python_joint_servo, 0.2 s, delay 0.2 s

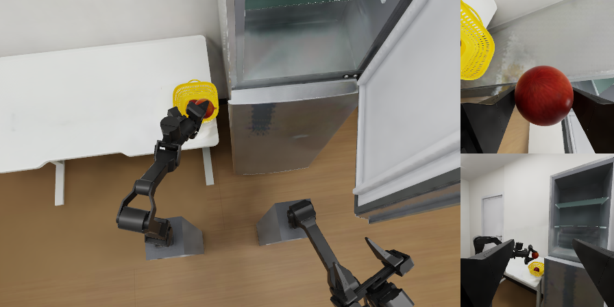R joints 15 12 113 -85 -11 0, -124 -249 556, 85 45 28, 45 -89 5, 86. L joints -19 91 43 36 23 -74, 411 40 282, 73 -65 -20, 2 -27 96, 66. Camera -85 14 1224, 32 -4 -95, -13 -99 0
right.servo_j([0.268, 0.203, 1.980, -1.485, -0.200, 0.004])
right.gripper.move(0.086)
left.servo_j([-0.324, 1.590, 0.755, 0.622, 0.395, -1.299])
left.gripper.move(0.066)

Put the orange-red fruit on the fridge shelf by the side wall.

left.servo_j([-0.450, 1.376, 0.454, 0.941, 0.415, -1.647])
left.gripper.move(0.061)
